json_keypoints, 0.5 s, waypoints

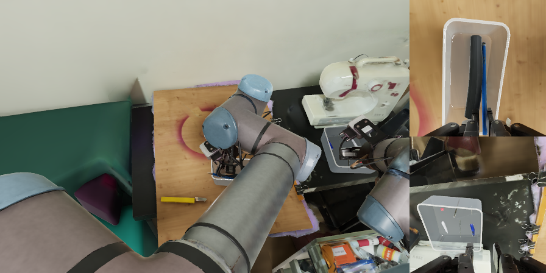R 494 -472 175, 55 -18 -82, 17 98 -11, 29. L 537 -110 90, -14 23 -96, -97 14 17, 12. Camera 189 5 785, 57 -10 -82, -17 -99 1
{"right": {"points": [428.2, -449.3, 272.6, 489.6, -495.7, 177.3, 498.2, -447.3, 172.1]}, "left": {"points": [553.3, -137.8, 205.8, 521.2, -107.6, 93.1, 552.5, -112.2, 87.5]}}

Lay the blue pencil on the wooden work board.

{"right": {"points": [428.1, -449.6, 272.7, 489.7, -496.1, 177.5, 498.3, -447.2, 172.3]}, "left": {"points": [551.9, -134.5, 196.0, 519.4, -104.1, 83.4, 551.0, -108.7, 77.7]}}
